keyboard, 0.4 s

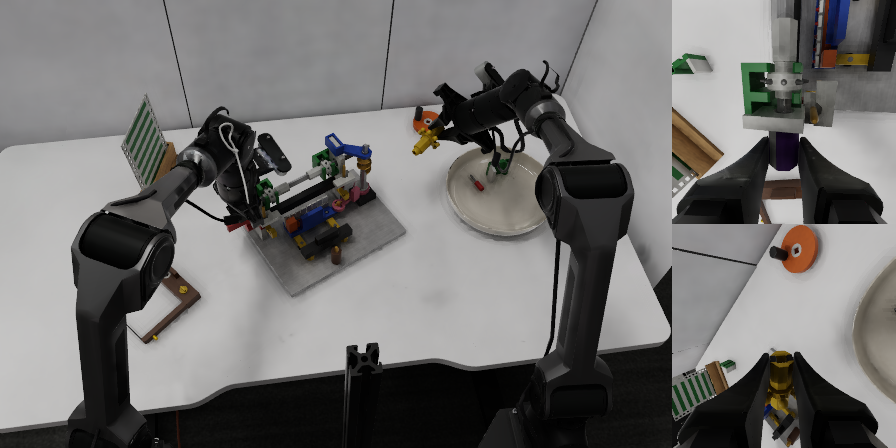R 193 898 832, -48 78 40, 66 62 -42, 20. L -160 925 671, -5 99 15, 54 15 -83, 24. Camera 1039, 0 82 57, 100 0 0

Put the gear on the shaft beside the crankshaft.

R> a33 f6 w13 k2 e8 j7 x20 L> x24
